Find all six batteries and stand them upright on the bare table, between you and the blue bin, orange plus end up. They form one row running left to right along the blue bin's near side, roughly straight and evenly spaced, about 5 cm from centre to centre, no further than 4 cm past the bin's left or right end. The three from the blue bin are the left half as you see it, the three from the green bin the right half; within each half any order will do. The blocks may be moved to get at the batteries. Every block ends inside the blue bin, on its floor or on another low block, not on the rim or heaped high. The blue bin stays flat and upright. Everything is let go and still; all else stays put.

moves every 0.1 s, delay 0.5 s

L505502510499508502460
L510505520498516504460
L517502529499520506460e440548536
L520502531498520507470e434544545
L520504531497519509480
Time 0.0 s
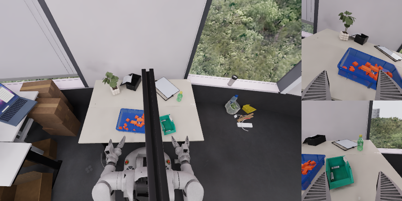C555 R565797369501537593600501499119e543756205 L433800362501538593593467512119e449757203

L520503532498518510500
L520503533498518511500
L521504532498517512500
L522504532499517513500
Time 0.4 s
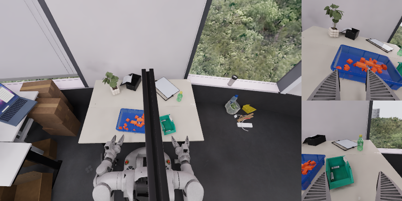C555 R565797369501537593600501499119e543756205 L436803369517542589596473494058e434769212

L519506532499516513500e449489565
L507503521500509509500e466487540
L507503520500510509500
L517508524499514510500
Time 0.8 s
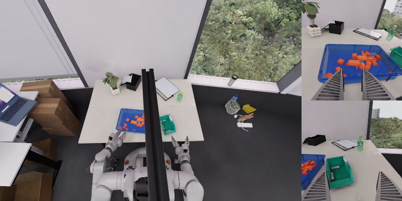C555 R565797369501537593600501499119e543756205 L444806382532550581595485471045e411780234

L509503520500509508500
L506501522500509509500
L515507526499513511500
L504501523500508508500
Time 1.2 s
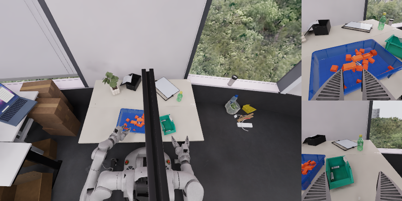C555 R565797369501537593600501499119e543756205 L451807391539555574589497455045e395779254

L503497526500508509500e486469545
L514505526498512512500e489460562
L510499535499513514500
L510493537498513514500
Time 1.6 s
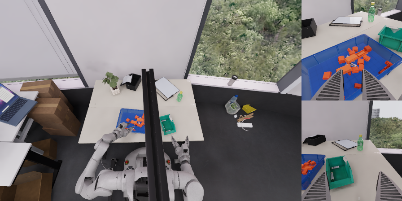C555 R565797369501537593600501499119e543756205 L459811397544562565580504441045e387773272

L508490538498512514500
L507487538498511514500
L508487533497510514500
L509486530497510514500
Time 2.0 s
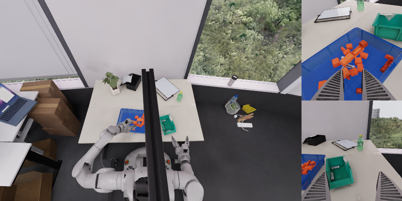C555 R565797369501537593600501499119e543756205 L467818405545573552566512426045e382760297

L508486526496510515500
L509486523495510515500
L509486522496511513500
L507489521495513511500
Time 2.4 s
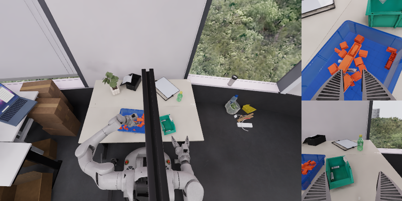C555 R565797369501537593600501499119e543756205 L472822414538585536547516413045e388744323

L504493517494514507500
L504494515495513504500e530471514
L502498510496511503500e526477510
L503496509496510501500
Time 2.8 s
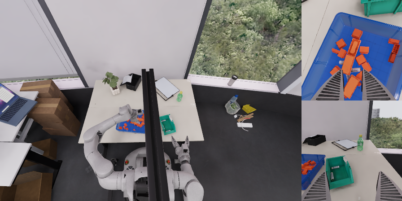C555 R565797369501537593600501499119e543756205 L474823419522595521529514406045e403728342

L502499506495510500500
L501503504494510500500
L500502505496508501500e527492505
L501501504499504501500e516491503
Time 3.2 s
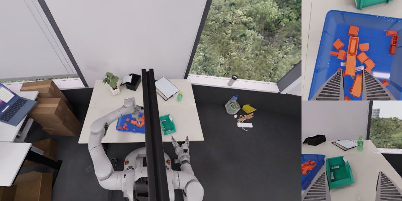C555 R565797369501537593600501499119e543756205 L475823424515598509510507401045e417717350

L503495505
L502497502
hold
hold
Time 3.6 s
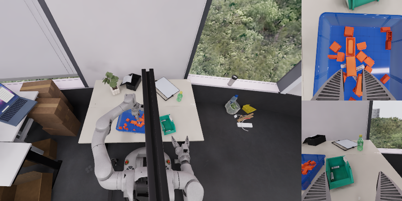C555 R565797369501537593600501499119e543756205 L475825425515599498497499400045e425714353

hold
hold
hold
L504504500500495500500
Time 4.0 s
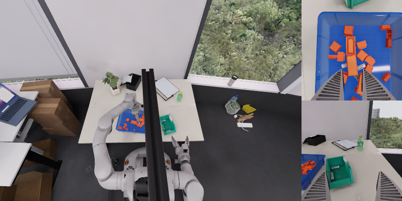C555 R565797369501537593600501499119e543756205 L475824426514599498495499400045e429712354

L508509500500489500500
L508521498499492500500
L507529497
L504522497
L503515498e507501501
L502513500e508499501
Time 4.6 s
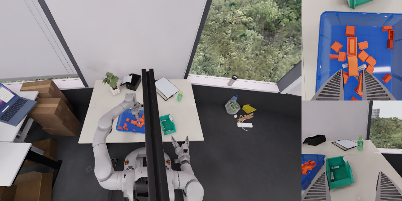C555 R565797369501537593600501499119e543756205 L475825427514599499500499400045e430713354

L502507502
L502505501
L501504500500500500473
L501503499500500500473
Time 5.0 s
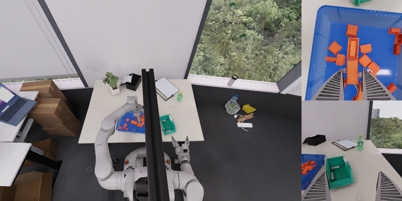C555 R565797369501537593600501499119e543756205 L478833426515599499504498400045e433717354

L500502499500500500489
L500502499500500500491
L500502499500499500491
L499502498500499500491
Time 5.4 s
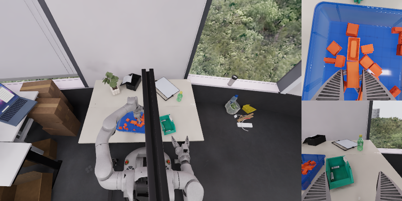C555 R565797369501537593600501499119e543756205 L478836426515599499504499400037e435717355

L499487498
L499472499
L499477501e499483499
L499491502e502490500
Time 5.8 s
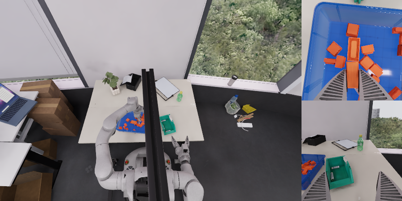C555 R565797369501537593600501499119e543756205 L479836427515599500504499400028e435717355

L499497503
L502498501
hold
hold
